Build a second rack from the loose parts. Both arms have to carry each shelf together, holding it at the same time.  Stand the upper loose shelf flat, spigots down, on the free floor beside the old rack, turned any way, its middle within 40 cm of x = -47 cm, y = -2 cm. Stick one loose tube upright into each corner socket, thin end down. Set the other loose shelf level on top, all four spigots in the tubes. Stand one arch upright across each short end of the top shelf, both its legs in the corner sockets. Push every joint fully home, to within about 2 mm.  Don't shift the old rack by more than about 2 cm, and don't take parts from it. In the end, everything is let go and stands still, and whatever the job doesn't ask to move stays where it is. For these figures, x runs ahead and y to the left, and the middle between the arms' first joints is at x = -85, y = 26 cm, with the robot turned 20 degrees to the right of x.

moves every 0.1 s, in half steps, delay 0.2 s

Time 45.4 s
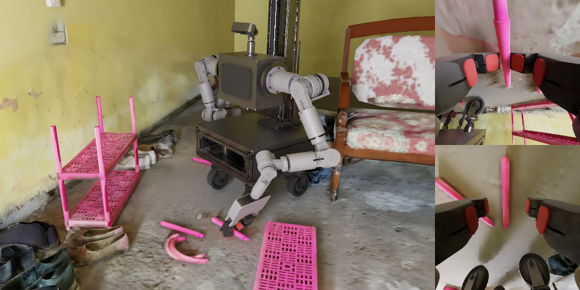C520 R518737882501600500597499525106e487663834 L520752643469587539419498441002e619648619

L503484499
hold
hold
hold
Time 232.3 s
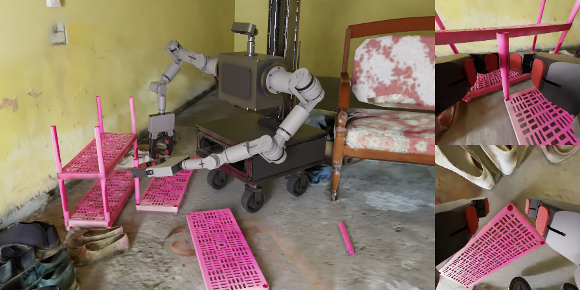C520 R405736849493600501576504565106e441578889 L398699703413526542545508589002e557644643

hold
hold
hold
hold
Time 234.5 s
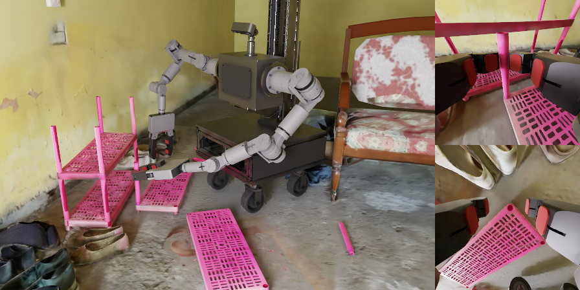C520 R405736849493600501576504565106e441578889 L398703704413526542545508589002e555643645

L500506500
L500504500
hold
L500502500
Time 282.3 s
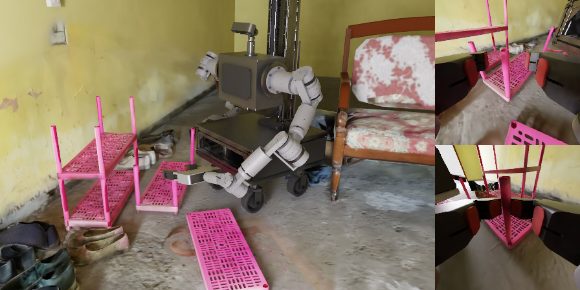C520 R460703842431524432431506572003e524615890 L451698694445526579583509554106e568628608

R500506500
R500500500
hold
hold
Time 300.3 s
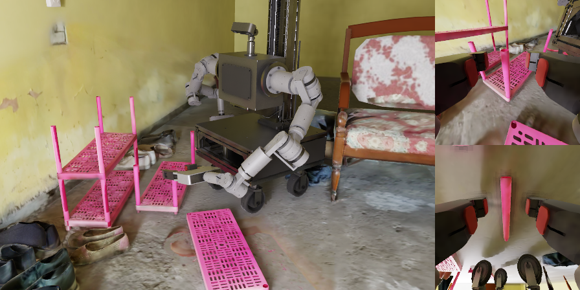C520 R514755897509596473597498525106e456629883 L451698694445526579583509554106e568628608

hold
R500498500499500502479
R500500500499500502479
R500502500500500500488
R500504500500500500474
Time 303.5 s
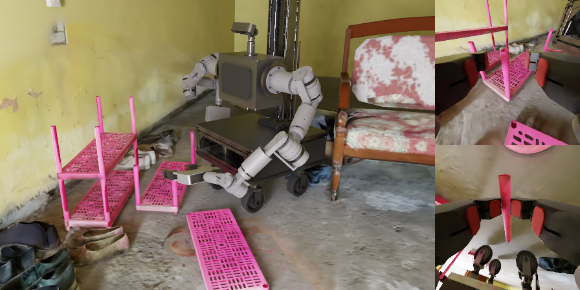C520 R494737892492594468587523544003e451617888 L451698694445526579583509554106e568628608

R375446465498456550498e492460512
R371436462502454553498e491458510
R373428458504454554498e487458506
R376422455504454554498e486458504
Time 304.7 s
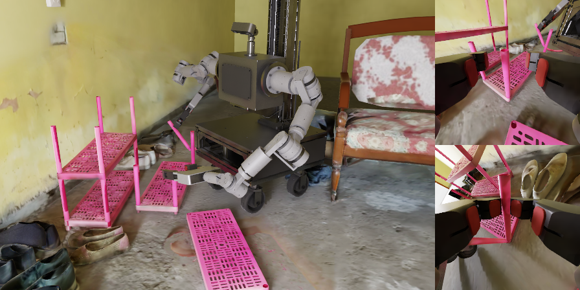C520 R426694866446560440468551580003e444595891 L451698694445526579583509554106e568628608

R483476486502492513498e496492499
R496492494e500498500
hold
hold
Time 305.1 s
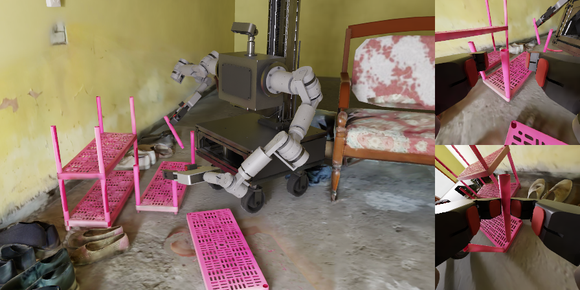C520 R421687862444553436454544577003e444592891 L451698694445526579583509554106e568628608

hold
hold
R496506492500496506498e504506501
R486522472501490521498e520530509
R474538451504486539498e538556512
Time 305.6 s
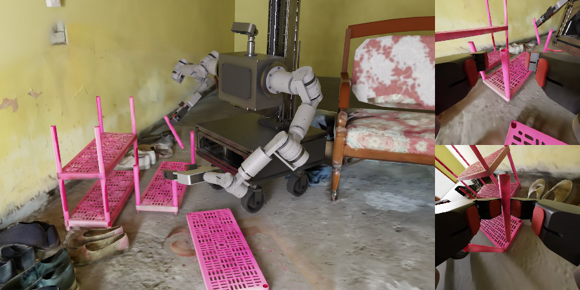C520 R421687861444553436453543577003e445593891 L451698694445526579583509554106e568628608

R463544440508486553498e553574513
R458542442511488556498e556580508
R460532455512494548498e550570502
R471518474508500532498e534546499
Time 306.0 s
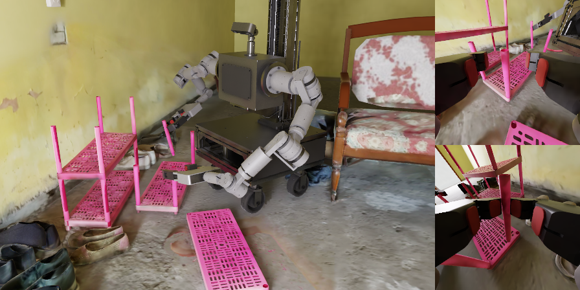C520 R415695851437537432435522573003e452603893 L451698694445526579583509554106e568628608

R489508490503500511498e515520499
hold
hold
hold
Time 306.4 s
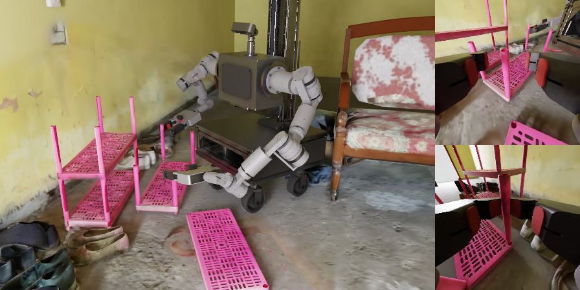C520 R410698846431528433431506573003e458612893 L451698694445526579583509554106e568628608

hold
R500502500
R499504502
R499506502
R500506500
R500504500
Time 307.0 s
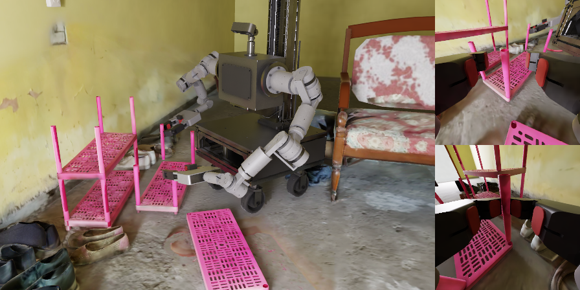C520 R410698847432528433431506572003e458612893 L451698694445526579583509554106e568628608

R497504501
R497504501
R498504499
R500506500
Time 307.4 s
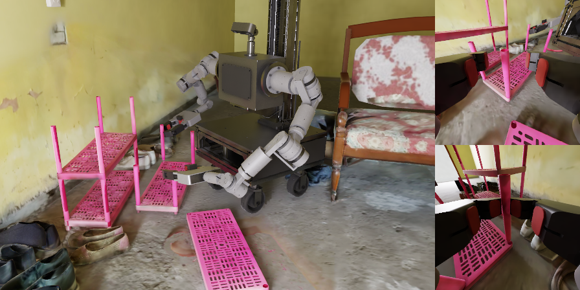C520 R410699847432528433431506572003e458613893 L451698694445526579583509554106e568628608

R499504502
hold
hold
hold
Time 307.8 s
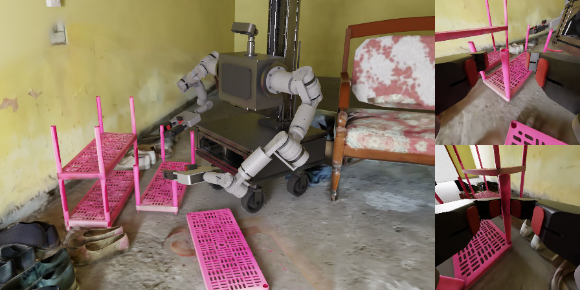C520 R409700847432528433431506572003e459614893 L451698694445526579583509554106e568628608

hold
R500502500
R502504501
R502504501
R501504503
R501504503
R500504500
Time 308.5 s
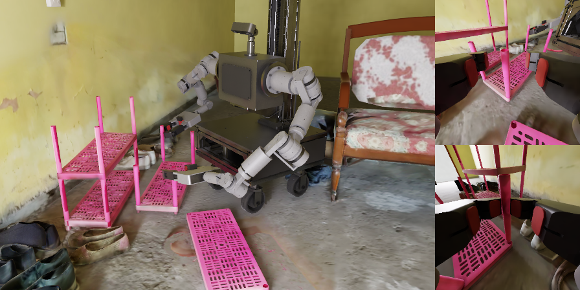C520 R410701847432528432431506572003e459614893 L451698694445526579583509554106e568628608

R501504498
R500504500
R500506500
R500506500
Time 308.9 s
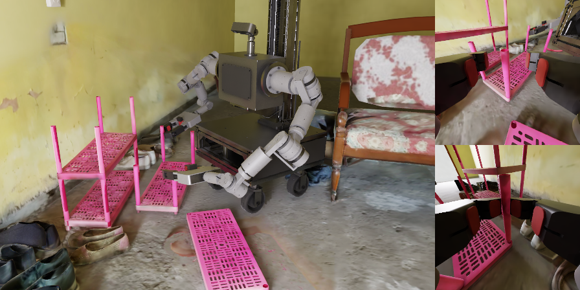C520 R410702847432528432431506572003e460615893 L451698694445526579583509554106e568628608

R500504500
R500504500
R500504500
R500504500
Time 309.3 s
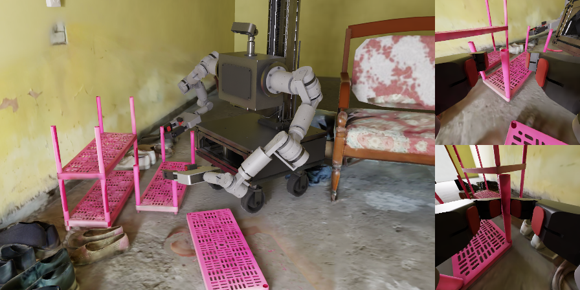C520 R410703848432528433431506572003e461616893 L451698694445526579583509554106e568628608

R500506500
R500506500
R500504500
R500504500
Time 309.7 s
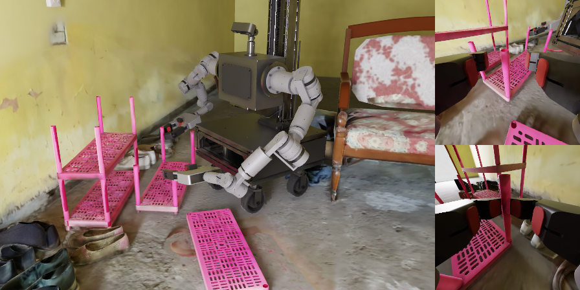C520 R410704848432528432431506572003e461616893 L451698694445526579583509554106e568628608

R500504500
R500504500
R500504500
R500506500
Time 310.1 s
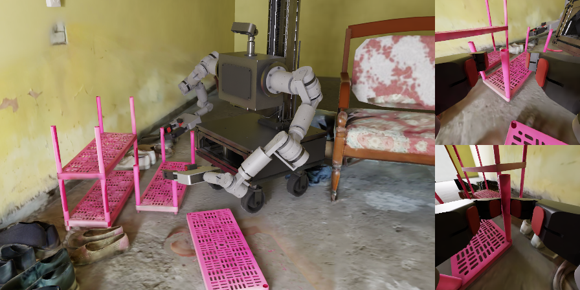C520 R410704848432528432431506572003e462617892 L451698694445526579583509554106e568628608

R500506500
R501504498
R501504498
R500504500
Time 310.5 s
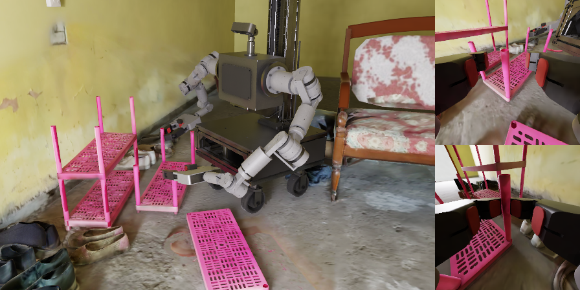C520 R410706848432528432431506572003e462618892 L451698694445526579583509554106e568628608

R500506500
R500504500
R500504500
R500506500
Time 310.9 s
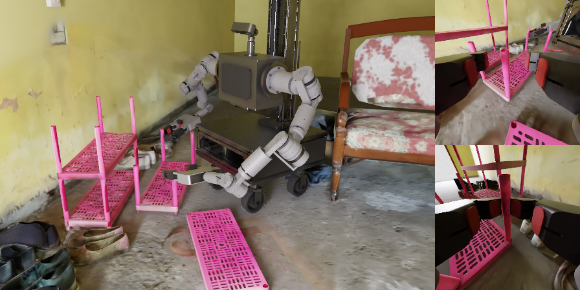C520 R410706848432528432431506572003e463619892 L451698694445526579583509554106e568628608

R500506500
R500504500
R500504500
R501504498
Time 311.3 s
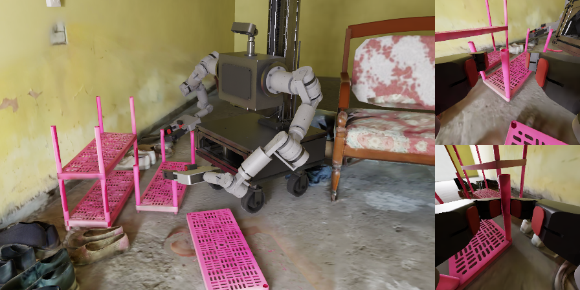C520 R410707848432528432431506572003e464620892 L451698694445526579583509554106e568628608

R500504500
R500504500
R500506500
R500506500
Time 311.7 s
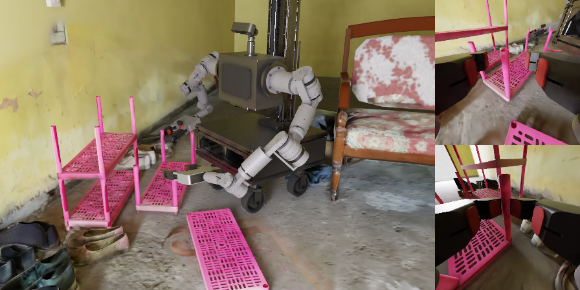C520 R410708848432528432431506572003e464621891 L451698694445526579583509554106e568628608

R500506500
R500500500
R500500500
hold
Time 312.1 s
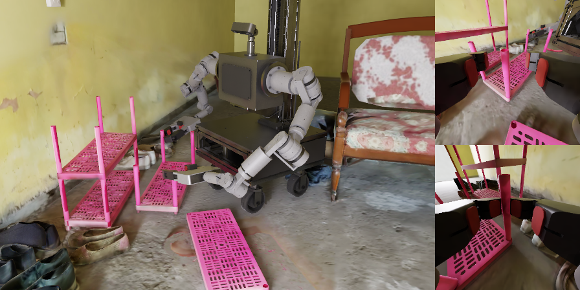C520 R409709847432528432431506572003e465621891 L451698694445526579583509554106e568628608

hold
R500500500500500500540
R500500500500500500540
R500500500500500500540
R502498501500500500540
R501498503500500500540
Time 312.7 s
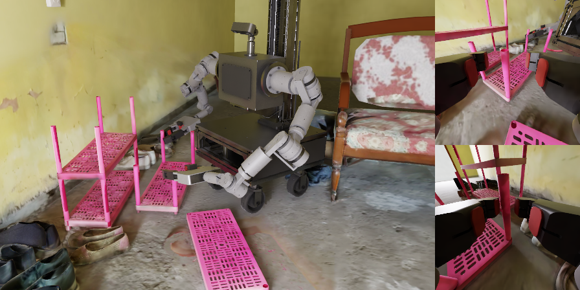C520 R409709848432528432431506572053e465621891 L451698694445526579583509554106e568628608

R499498502500500500526
R500498500500500500511
hold
R506478506
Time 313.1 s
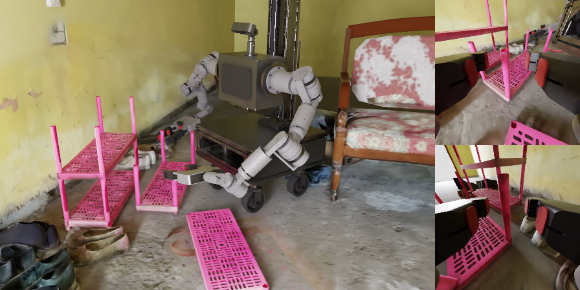C520 R409709848432528432431506572105e465621891 L451698694445526579583509554106e568628608

R511458512
R514448515
R516446516
R509468511
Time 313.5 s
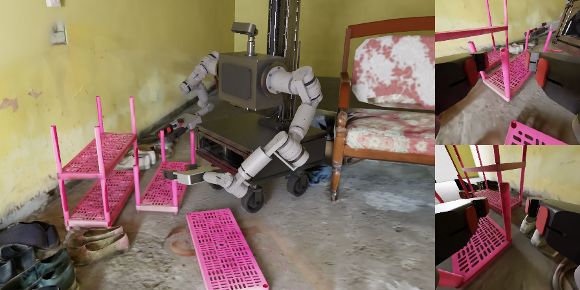C520 R411703849432528432431507572106e463618893 L451698694445526579583509554106e568628608

R503492505
hold
hold
hold
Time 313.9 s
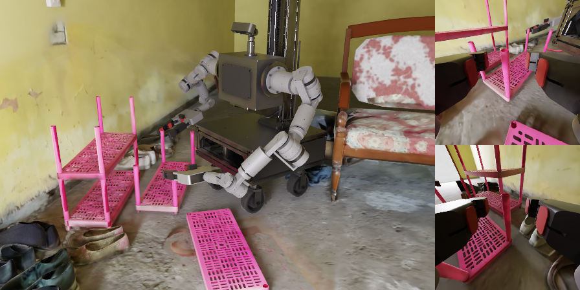C520 R413698851432528432431507572106e461613894 L451698694445526579583509554106e568628608

hold
L503502497497502501500e501498498
L508506488489506507500e501490492
L516512476480510515500e503480484
L523516461470514522500e504470476
L531522449462520527500e506462468
L536524436456524532500e506456468
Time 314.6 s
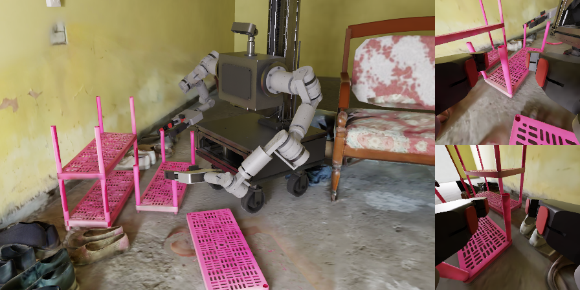C520 R413698851432528432431507572106e461614894 L454700691448531579585520548106e568625606

L541526425453528533500e509452465
L546526416451532534500e511448466
L549524409450534536500e516444465
L550522405451534534500e521442467
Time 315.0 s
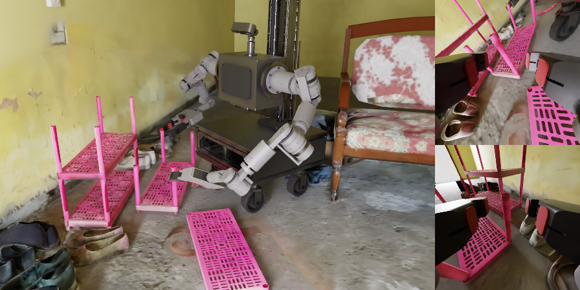C520 R413698851432528432431507572106e461614894 L462706677453545576583552520106e570616599

L552518405453534533500e525444468
L552514405456534532500e526446473
L551512409460534527500e525450476
L547506421465532524500e523456480
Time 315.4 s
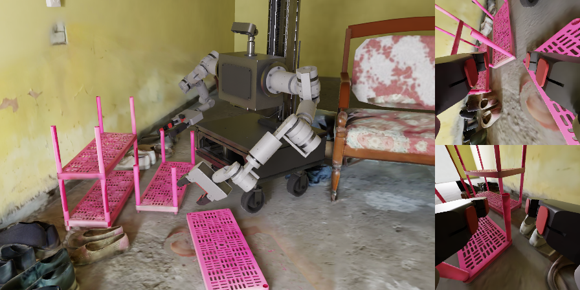C520 R413698851432528432431507572106e461614894 L473710658459559569567571479106e574605593

L541504431470528520500e525462483
L535502444476522515500e521470486
L526500460484516511500e518476491
L516500478489510507500e510486495
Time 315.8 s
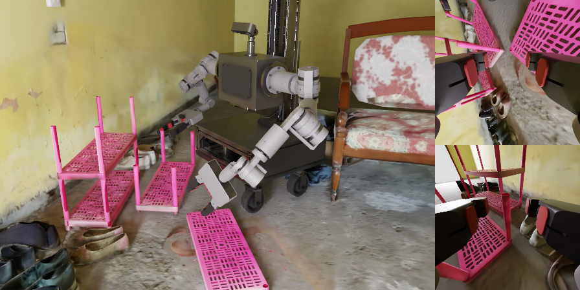C520 R413698851432528432431507572106e461614894 L482712643463569562547572449106e578597589

L505500491495504503500e505494497
hold
hold
hold
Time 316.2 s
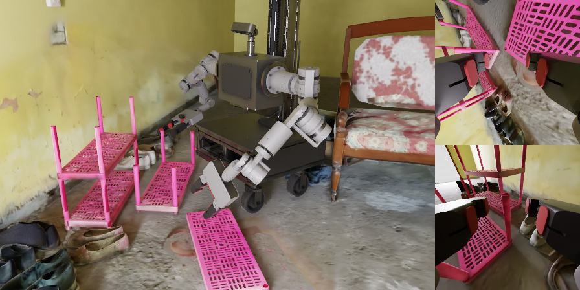C520 R413698851432528432431507572106e461614894 L485712639464571560541570441106e580594588

hold
L502504492497500501500e503500499
L512516475491506503500e504498499
L527532450482514505500e503496499
L541546425475520506500e503492497
L553554402468526508500e508488496
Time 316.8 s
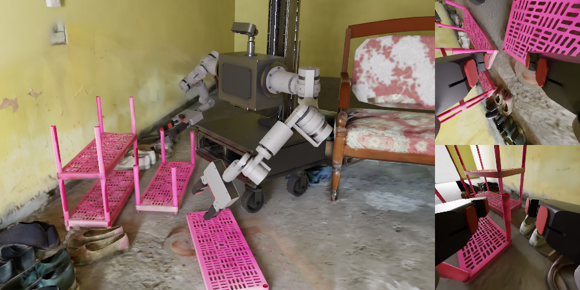C520 R413698851432528432431507572106e461614894 L487714636464573558537568437106e581593588

L568558383461532508500e510484495
L577558367458538505500e513482494
L587554356457542503500e512482495
L599548351456544500500e515480494
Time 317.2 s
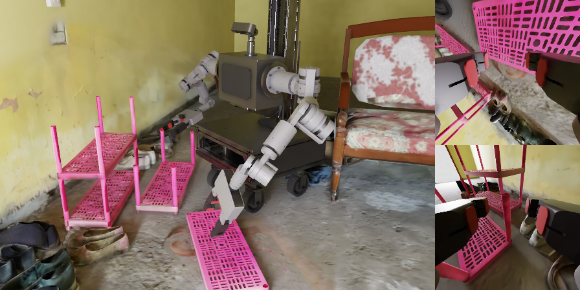C520 R413698851432528432431507572106e461614894 L499726615471584545518551416106e582591587

L608540348458546499500e517480493
L607530346461548496500e515482494
L611522353465548493500e512486495
L609512367468546489500e514484496
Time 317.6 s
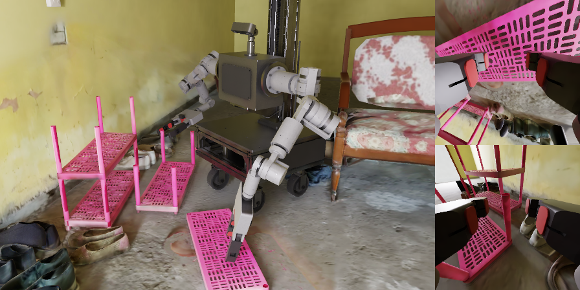C520 R413698851432528432431507572106e461614894 L520735584482595525487523404106e585587586

L602504380472540489500e514486496
L589500396478536489500e511490497
L576496415484530491500e507494498
L557496441488522492500e507494498
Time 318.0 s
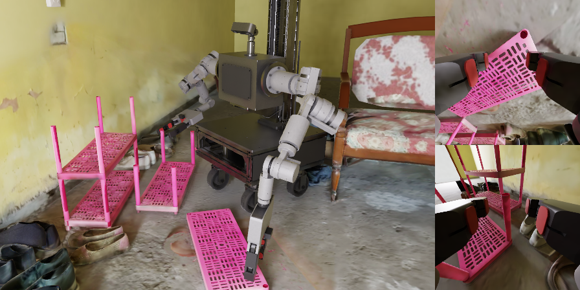C520 R413698851432528432431507572106e461614894 L542738557494600508457504410106e588584585

L533496464494512494500e504498499
L511498487e500502500
hold
hold
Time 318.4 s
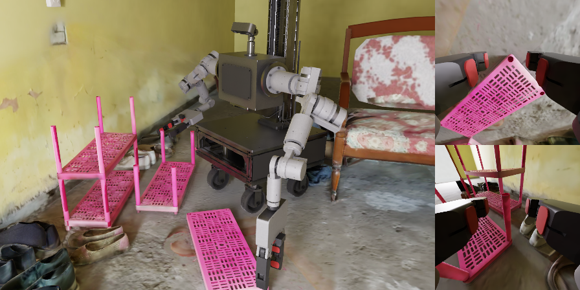C520 R413698851432528432431507572106e461614894 L552737545500600500445500416106e589584584

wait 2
R498492493e494496500
R493476477492500498500e482488498
R487452456484498497500e470478496
R484426440480498498500e458466495
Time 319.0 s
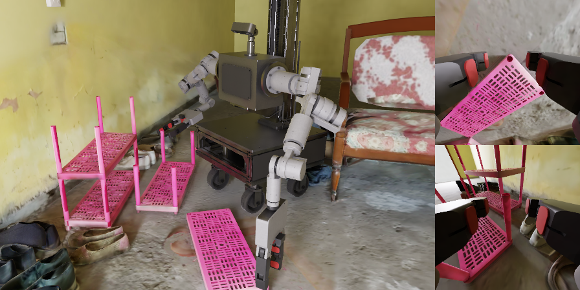C520 R413697850432528432431507572106e460612894 L552737545500600500445500416106e589584585

R480404432477498494500e446452491
R476386431475500494500e443442488
R473372434474502496500e447434487
R472366443474504496500e454430487
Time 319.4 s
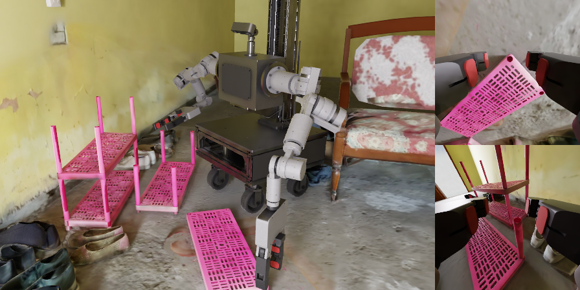C520 R409681837433520428431521570106e451605892 L552737545500600500445500416106e589584585

R473366453476508496500e462428488
R474374462478508497500e470432488
R478392472482508498500e478440489
R481416481487508500500e486454491
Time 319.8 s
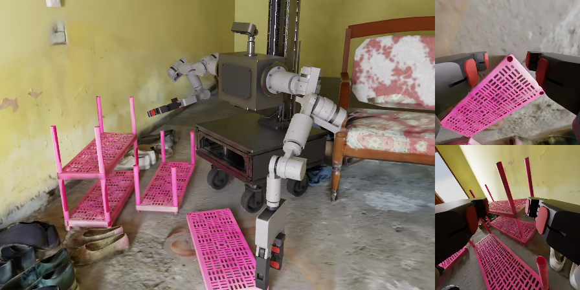C520 R404653826431508429435536567106e442591890 L552737545500600500445500416106e589584585

R489450490494504500500e491472495
R497480497e497488497
R500496500
hold
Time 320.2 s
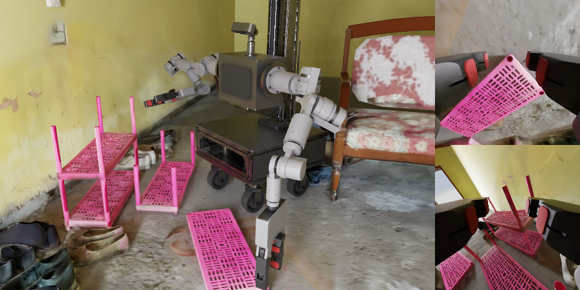C520 R400638822427503431438542567106e439583888 L552737545500600500445500416106e589584585

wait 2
R501504498498500499500e500502500
R500512494496500494500e502506501
R501524485493500489500e503508503
R501538477490500486500e505514504
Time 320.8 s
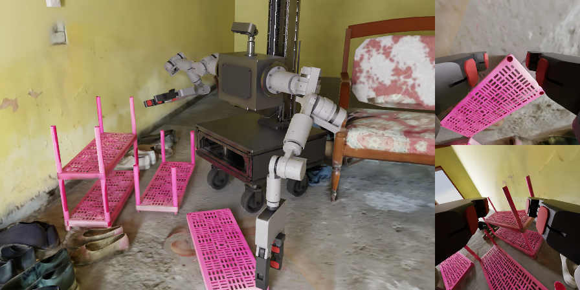C520 R400639822428503431438542566106e439583888 L552737545500600500445500416106e589584585

R502552469487500481500e507522504
R503562459485500476500e505524504
R505568447480498470500e506530502
R508574435477496467500e504536501
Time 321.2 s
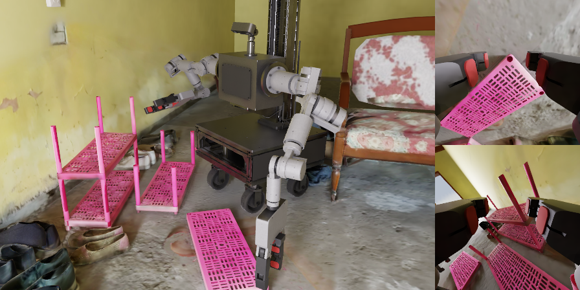C520 R401648817428506431444554563106e440587889 L552737545500600500445500416106e589584585

R511578422476496465500e504542499
R516582406474494462500e504546495
R520582393474492458500e501548492
R526578376471490455500e498550487
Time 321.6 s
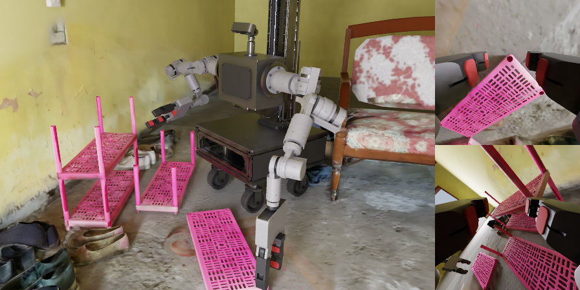C520 R403664803432512427459576551106e441594889 L552737545500600500445500416106e589584585

R532570363471488455500e495554482
R540564351471486453500e492556474
R550554340474484451500e485554468
R560542330476482450500e481550460
